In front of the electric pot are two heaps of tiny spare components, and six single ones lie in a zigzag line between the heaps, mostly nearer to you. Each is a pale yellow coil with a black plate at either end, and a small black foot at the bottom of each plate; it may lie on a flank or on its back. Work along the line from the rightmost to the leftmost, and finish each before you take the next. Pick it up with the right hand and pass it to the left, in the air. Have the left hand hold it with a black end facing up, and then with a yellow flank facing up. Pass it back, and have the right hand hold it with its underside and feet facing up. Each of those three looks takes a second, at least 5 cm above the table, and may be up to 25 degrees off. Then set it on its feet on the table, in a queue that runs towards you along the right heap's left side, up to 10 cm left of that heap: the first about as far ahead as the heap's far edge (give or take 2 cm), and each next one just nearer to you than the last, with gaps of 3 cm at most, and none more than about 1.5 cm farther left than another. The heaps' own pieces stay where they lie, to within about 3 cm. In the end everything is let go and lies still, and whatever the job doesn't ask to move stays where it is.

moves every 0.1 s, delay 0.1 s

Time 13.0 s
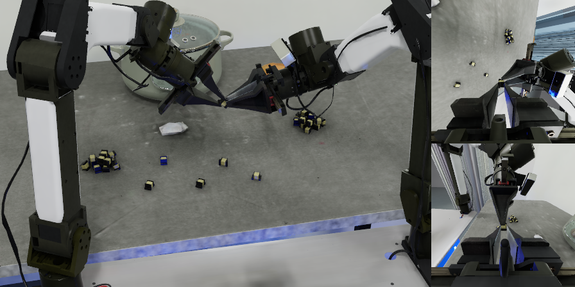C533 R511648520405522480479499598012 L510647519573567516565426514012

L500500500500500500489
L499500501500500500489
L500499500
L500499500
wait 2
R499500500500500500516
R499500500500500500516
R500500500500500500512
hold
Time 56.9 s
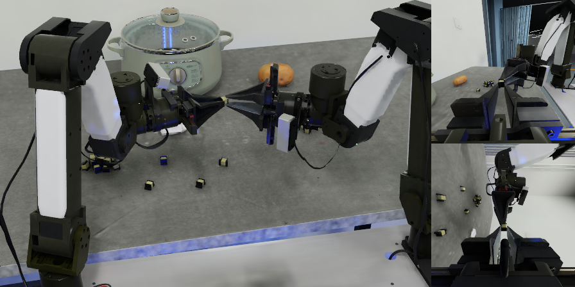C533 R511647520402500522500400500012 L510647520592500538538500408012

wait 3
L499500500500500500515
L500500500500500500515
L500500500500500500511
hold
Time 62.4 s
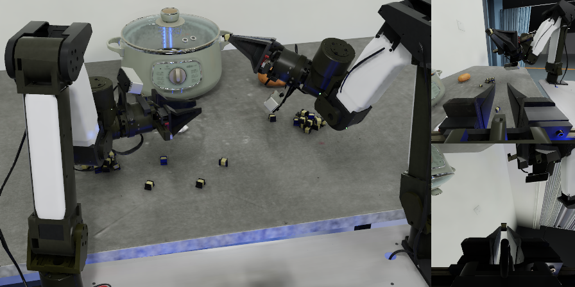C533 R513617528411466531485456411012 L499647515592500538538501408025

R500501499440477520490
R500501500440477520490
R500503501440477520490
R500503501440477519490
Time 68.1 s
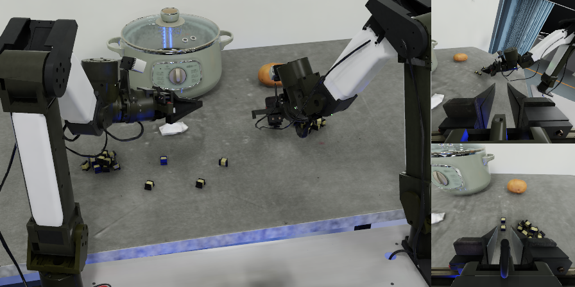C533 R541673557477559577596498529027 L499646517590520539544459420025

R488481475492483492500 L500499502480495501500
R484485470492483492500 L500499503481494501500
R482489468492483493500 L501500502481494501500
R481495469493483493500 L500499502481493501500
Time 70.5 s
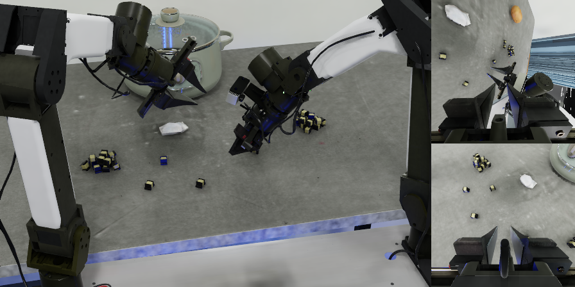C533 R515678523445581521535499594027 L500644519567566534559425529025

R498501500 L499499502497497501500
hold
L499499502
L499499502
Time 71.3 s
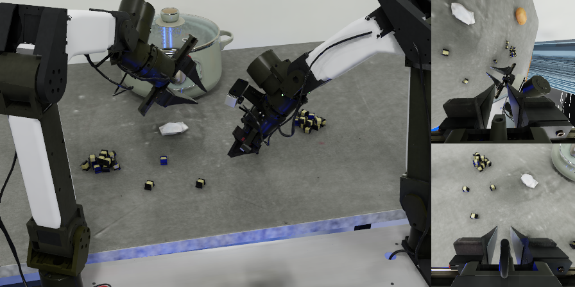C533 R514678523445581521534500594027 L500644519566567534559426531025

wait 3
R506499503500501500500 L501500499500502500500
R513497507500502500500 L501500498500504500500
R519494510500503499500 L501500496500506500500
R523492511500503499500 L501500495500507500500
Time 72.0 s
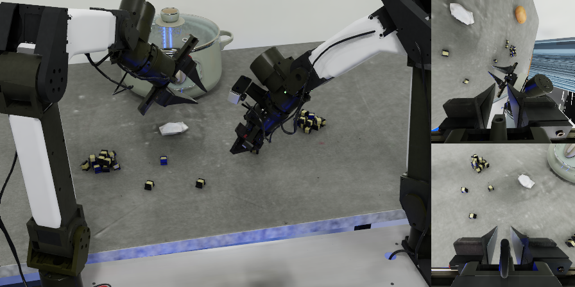C533 R518677526446581523537499593027 L500644519567567532561426529025

R523492510500502499500 L501500495500507500500
R522492509500502500500 L502500496500506499500
R520494508499502500500 L501500496500506499500
R519495508499502500500 L501500496499506499500
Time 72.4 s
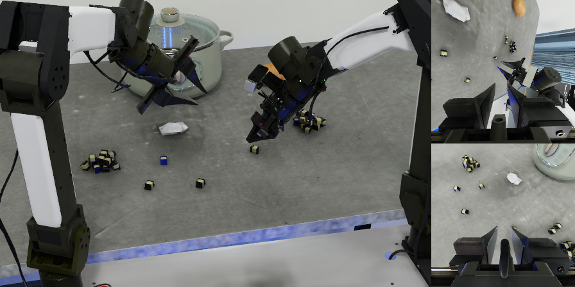C533 R526673530447581525541499591027 L500644518569567527563426524025

R512498504 L501500497499504500500
R508501504500501500500 L501500497500505500500
R508504505500502500500 L501500497500505499500
R508504506 L501500498500504499500
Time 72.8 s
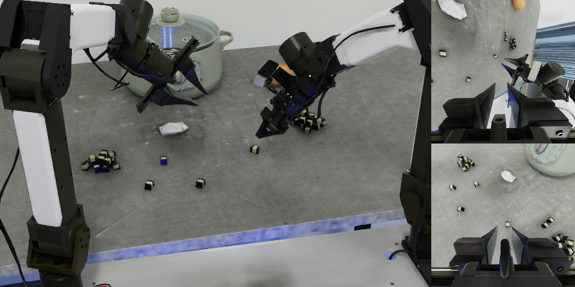C533 R530673533448581526544499590027 L500644517570568523565426520025

R504507504 L501500498499504499500
R502508502500501500500 L501499498499504499500
R501509502 L501500497499504499500
R501506502500502500500 L501499498500503499500
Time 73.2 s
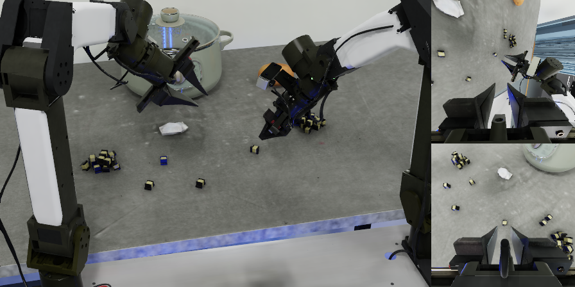C533 R531676534448581527545499589027 L501644516571568519566427517025

R501506502 L501499498500503499500
R501508502 L501499498500504499500
R500508501 L501500498499504499500
R501505501 L500500499500503499500
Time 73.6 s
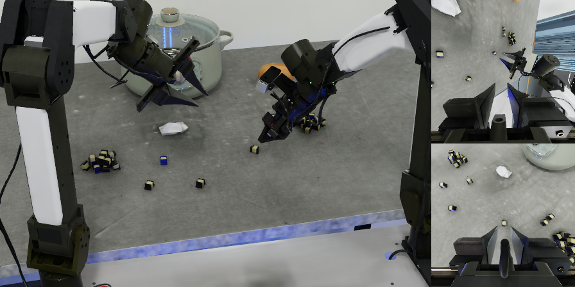C533 R531678534448581527546500589027 L501644516572568517566426515025

R501502500
R501502500
R502502500
R502502500
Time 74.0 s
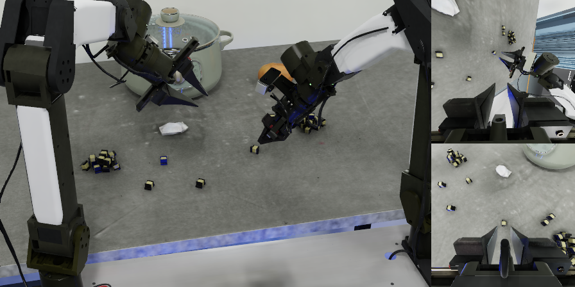C533 R530678535448581528546499589027 L501644516572567516566426514025

hold
hold
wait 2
R499505501
R497509502500502500500
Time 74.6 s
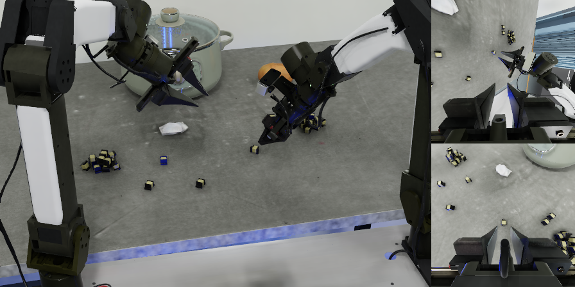C533 R531679535449581528547499589027 L501644516573567516565426514025

R497507501
R497505502
R497506502500502500500
R497508501
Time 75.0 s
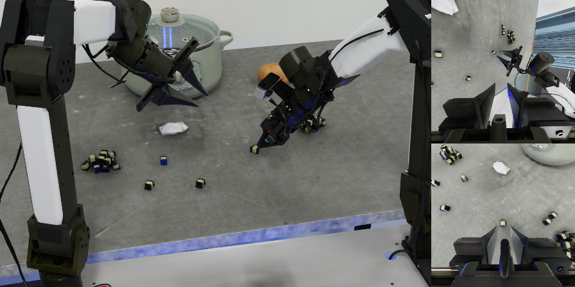C533 R530682536450581529549499587027 L501644516573567516565426514025

R497506500
R497505501
R497506501
R497505501
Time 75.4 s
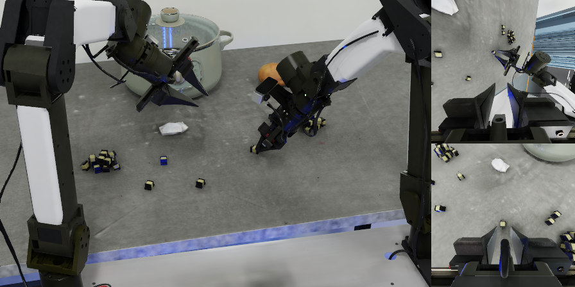C533 R529684536450581530550499587027 L501644516573567516565426514025

R498503500500501501474
R499501500500501501474
R499500500500500500488
R499500499500500500490
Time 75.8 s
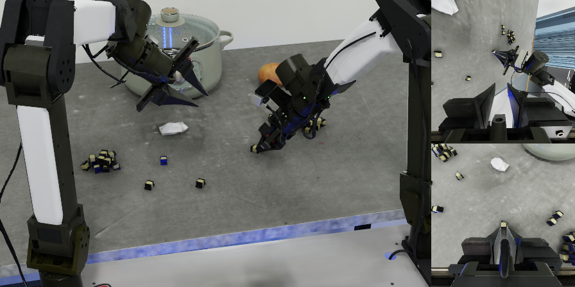C533 R529685536450581530550499586012 L501644516573567516565426514025

R499500499500500500490
R499500499500500500490
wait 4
R500491500
R500482500
R499476500500495504490
R498476499499489508490
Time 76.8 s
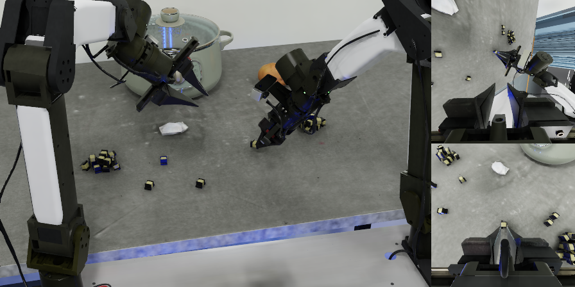C533 R528679536446579528547500588012 L501644516573567516565426514025

R495474495499486510490
R492469492500485511490
R488468488500485512490
R487471487500485513490
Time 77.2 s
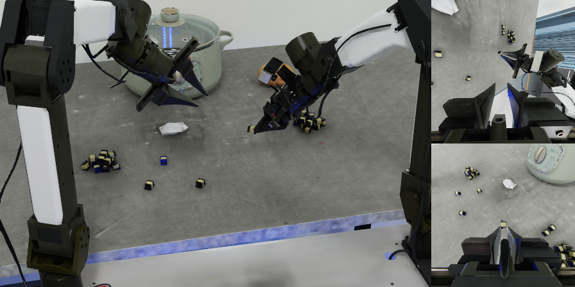C533 R526669534434572520534505594012 L501644516573567516565426514025

R485474485501485513490
R485476485501486513490
R484477485502486513490 L503499501
R484478486502486514490 L506499502
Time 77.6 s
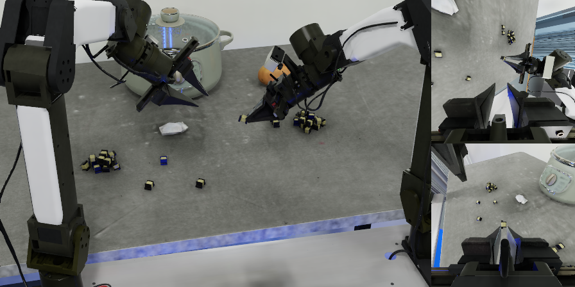C533 R521661529421561508516509598012 L501644516573567516565426514025

R484479486503487514490 L509498503
R485481486503487514490 L510496505
R487483487503487514490 L509498506
R489485489502488514490 L508500505
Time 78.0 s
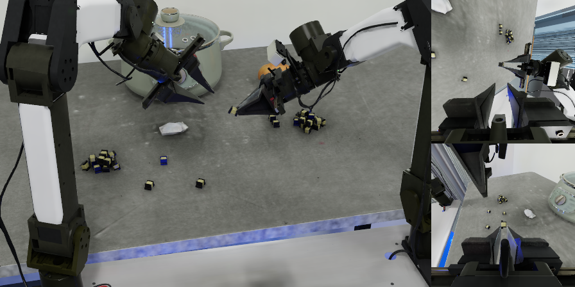C533 R515654524411545496498506600012 L505643517573567515565425514025

R493489492501492510490 L505501504
R494490493502493509490 L504501503
R495491494502493509490 L503502503
R495491494502493509490 L503503503
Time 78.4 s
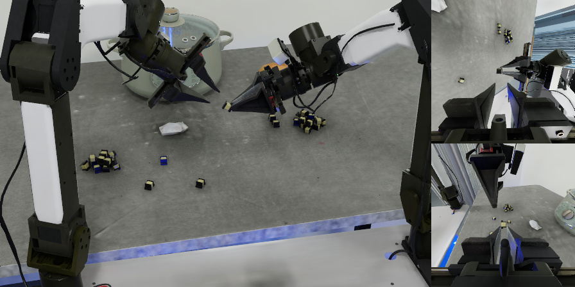C533 R513651522407535489489504599012 L506643518573567515565425514025

R496493495501494507490 L502503503
R497493495501494508490 L502503502
R497492495501493509490 L502503502
R496491495502493510490 L503503502
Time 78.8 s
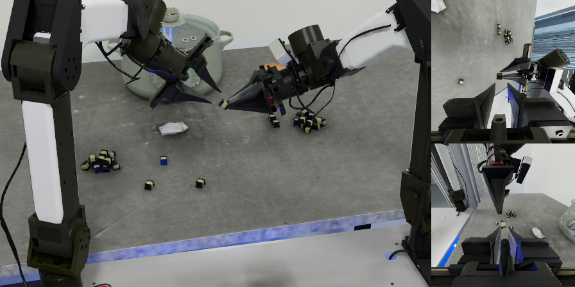C533 R512649520405528483483501598012 L507644518573566516565425514025

R498494497501495507490 L502503501
R500496498500497504490 L500503501
R501498499 L500503501
L500502501
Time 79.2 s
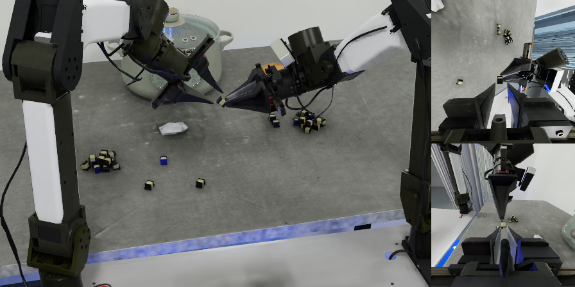C533 R511648520405522480479498598012 L508644518573566516565425514025

L499502501
hold
hold
hold
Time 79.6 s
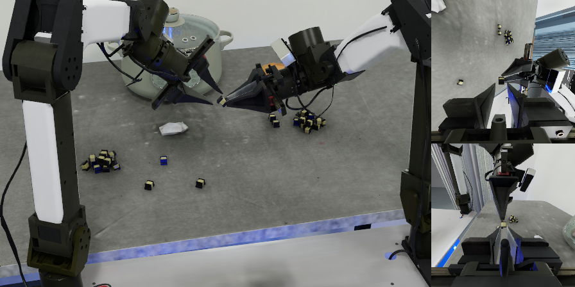C533 R511648520405522479478498598012 L507645519572567516565426514025

hold
L503502500
L505503501
L505504501
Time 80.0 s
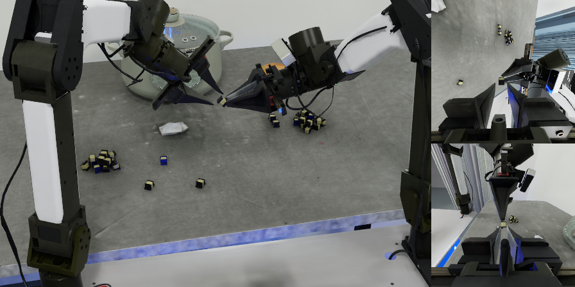C533 R511648520405522479478498598012 L508645519572567516566426514025

L504504502
L503503501500499500475
L501501501500499500475
L500500500500500500488
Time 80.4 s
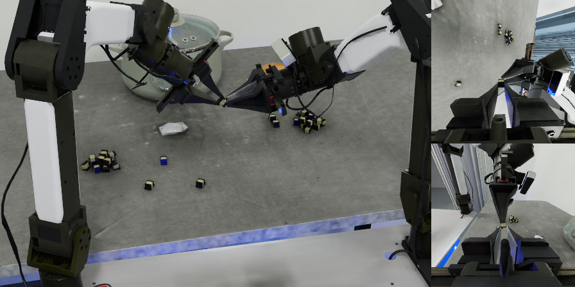C533 R511648520405522479478499598012 L509647519572567516565426515012

L500499500500500500488
L500499500500500500488
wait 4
R500500500500500500517
R500500500501500500517
R500500500501500500512
hold
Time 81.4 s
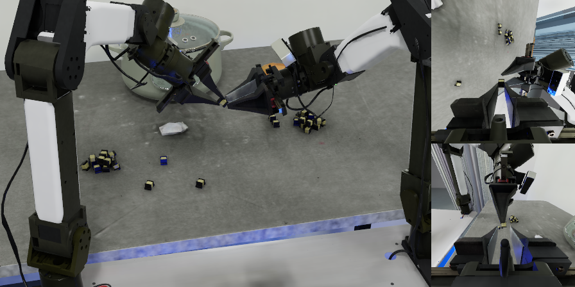C533 R511648519405522479478499598027 L509646519572567516566426515012

hold
hold
hold
R503499501
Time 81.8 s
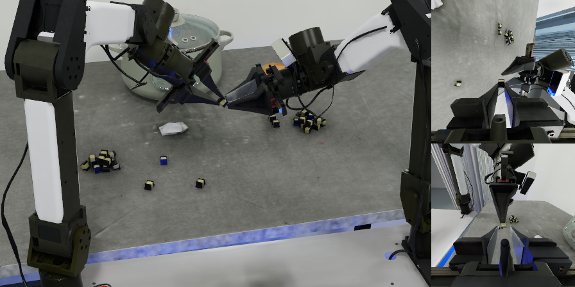C533 R511648519405522479478498598027 L509646519572567516566426515012

R507499502
R515497504 L498503500498500506490
R520495504 L496505500497500513490
R516495502507500503500 L494509498496500517490
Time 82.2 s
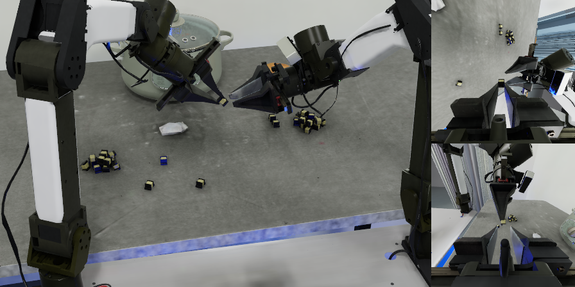C533 R516647521405522480479498598027 L509646520568572516570431516012

R509498499515500506500 L492512497495500519490
R506498499520500507500 L491512497495500519490
R507497501521501507500 L492511497495500519490
R507498501522502507500 L492510497495500518490
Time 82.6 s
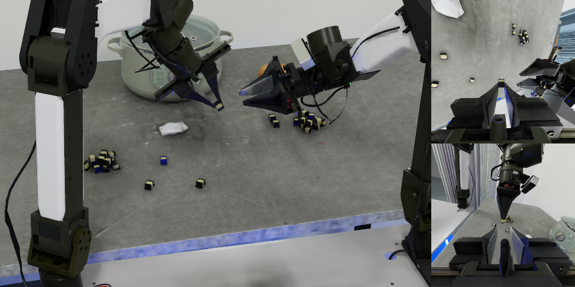C533 R520646521403519486481472594027 L507649519547588511586452519012

R507499500522503506500 L492510497495500518490
R506499499522503506500 L492509497495500519490
R506500499522503505500 L492508497495499519490
R505500499522503505500 L493506496496499513490
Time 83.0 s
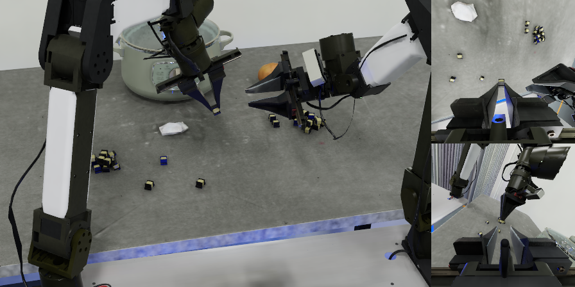C533 R522646520401515493486449585027 L506651519529595507594470519013

R505500498522504504500 L494504497497499506490
R504500498523504504500 L497502498
R504501498523504504500 L498502500
R503501498522504503500 L498503500
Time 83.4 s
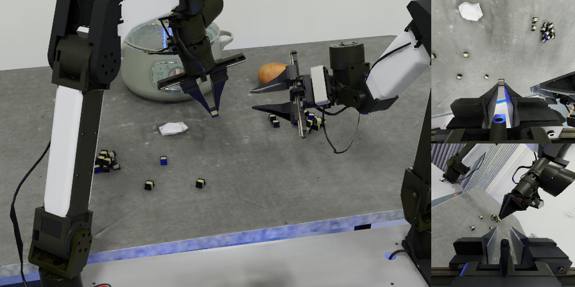C533 R523646519401511501493427567027 L505651518525597505595474519012

R503500497522504503500 L498503500
R503501498522505502500 L498502500
R503500498522505502500 L498502499
R502500498522505501500
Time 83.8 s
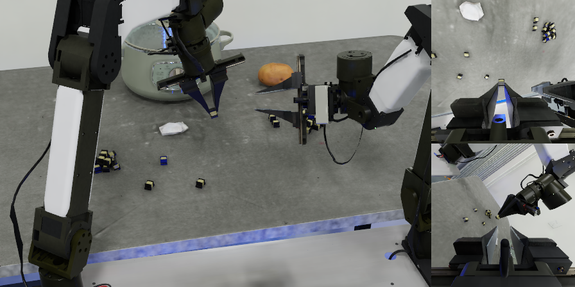C533 R525647518401507509498411545027 L505652518524597505595475520012

R502500498522505501500
R503501499522506501500
R503500499522506501500
R503500499522506500500
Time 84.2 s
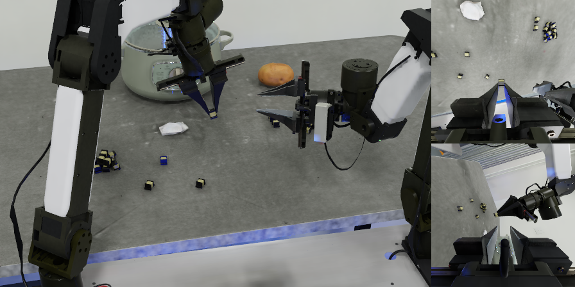C533 R526647517401501517501401514027 L505652518524597504595476520013

R503500499522507499500
R502500500513505499500
R501500501505502500500
hold
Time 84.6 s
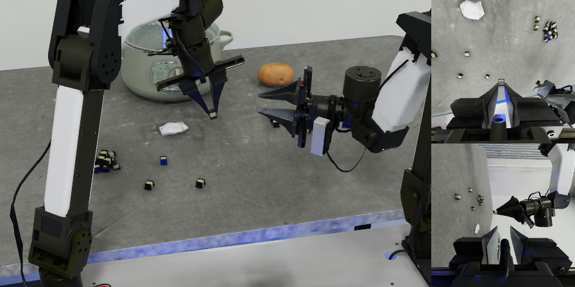C533 R526646517402499521501400498027 L505652518524597504595476520013

hold
hold
L501499501506523502490
L500499500512545503490
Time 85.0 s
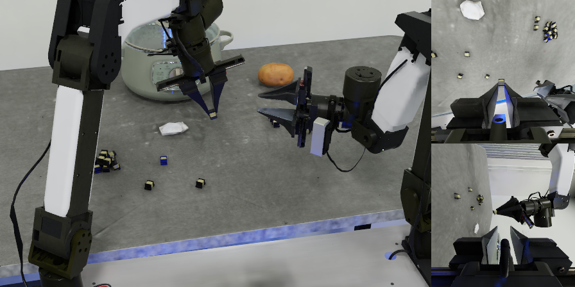C533 R526646517402499521501400498027 L505652518524597504596476513012

L500500500515559504490
L501500500516563504490
L502500500516564504490
L502500500516565504490
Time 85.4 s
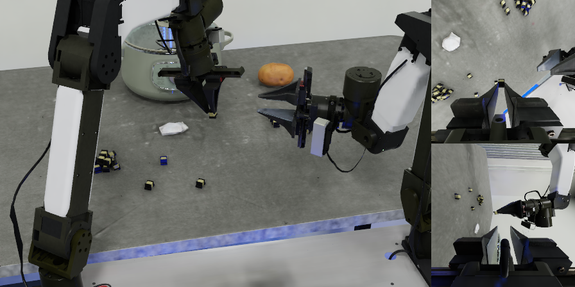C533 R526646517402499521501400499027 L504652518523597505573486433012

L502499499516565504490
L503499499516565504490
L503499499516565503490
L503499499515565503490
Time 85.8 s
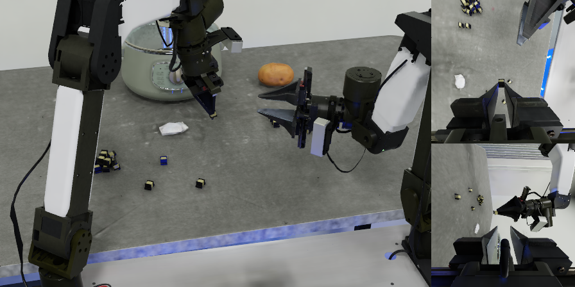C533 R526646517402499521501400499027 L504652519522597506512503401012

L503499498515565503490
L503499498515564503490
L504499498514544496490
L506498498512524487490
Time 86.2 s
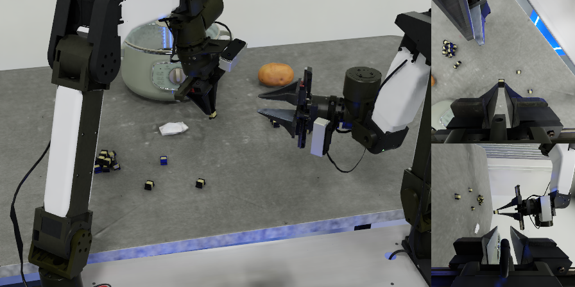C533 R526646517402499521501400499027 L504653518524597507443520421012

L508495501511513481490
L511494502512510480490
L511494502512510480490
L511493502512509480490
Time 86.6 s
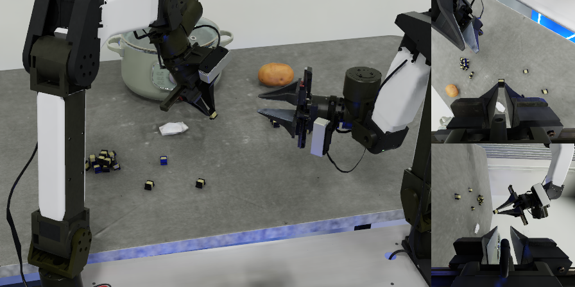C533 R526646517402499521501400499027 L505652519545588517440544433012

L510493502512509480490
L511492501513508480490
L510491501514508480490
L510490502515508481490
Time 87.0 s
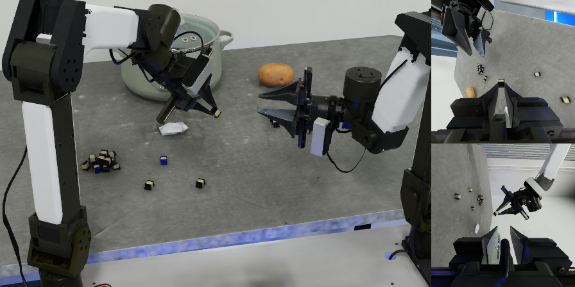C533 R526646517402499521501400499027 L506652519565572525448566445012

L509490502515507481490
L508490501515507481490
L507490501516506481490
L507490500516506481490
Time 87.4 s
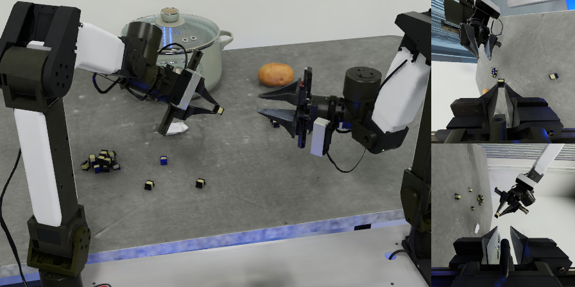C533 R526646517402499521501400499027 L508651520581548533464586465013

L507489500516505482490
L506488500516505482490
L505490500516504482490
L505490500516503482490
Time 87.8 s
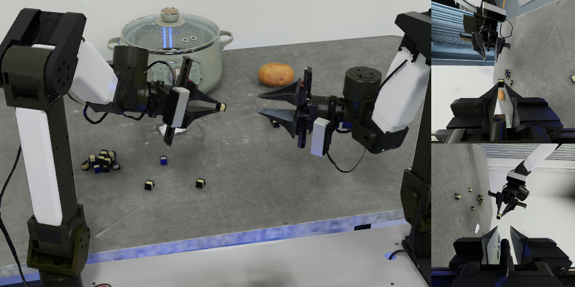C533 R526646517402499521501400499027 L509650521589526537480596481013

L504489499516503482490
L503489498517502483490
L502490497511502489490
L502492497505502495490
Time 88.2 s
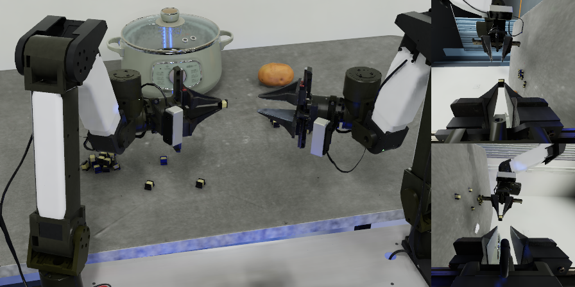C533 R526646517402499521501400499027 L509647521592501540498600500013

L502496497
L502501497
L502501497
L502501497
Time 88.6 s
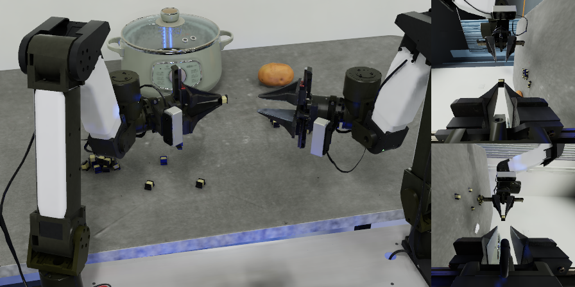C533 R526646517402499521501400499027 L509646521592500539500600502012

L502501498
L501501499
R493500501
R486500503
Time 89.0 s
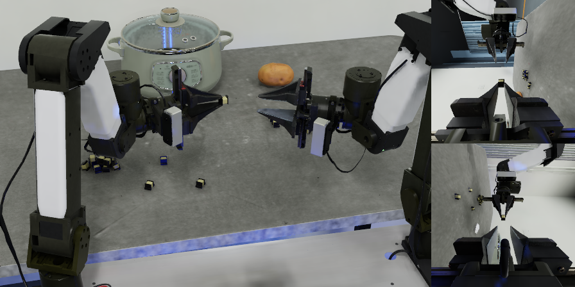C533 R526647517402499522501400499027 L510646521592500538500600501012

R488499503
R490499503
R489500502
R489500502
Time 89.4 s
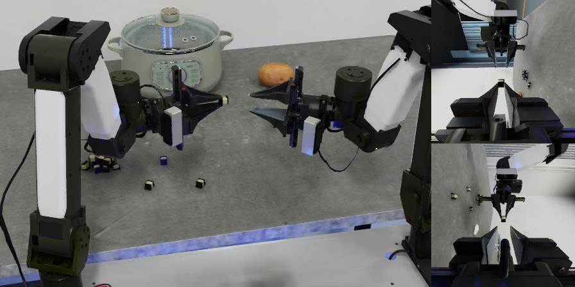C533 R521647518402499522501400499027 L510646521592500538500600501012

R491500502
R494500501
R494500501
R493500501
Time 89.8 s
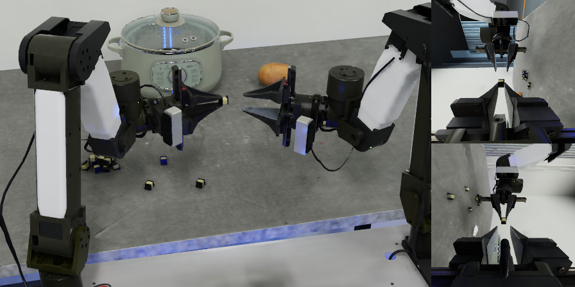C533 R518647519402499522501400499027 L510646521592500538500600501013

R492500502
R493500501
R496500501
R498500500
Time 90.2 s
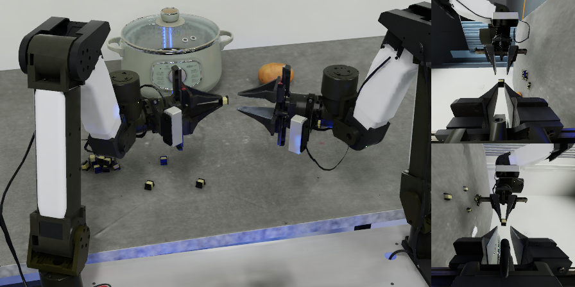C533 R516647519402499522501400500027 L510646521592500538500600501013

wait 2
R495500500
R492500501
R495500501
R495500501
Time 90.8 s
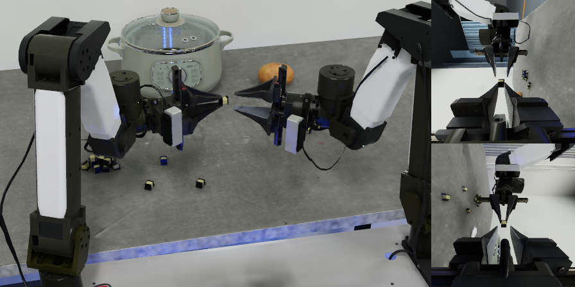C533 R515647519402499522501400500027 L510646521592500538500600501013

R493500501
R493500501
R494500501
R494500501
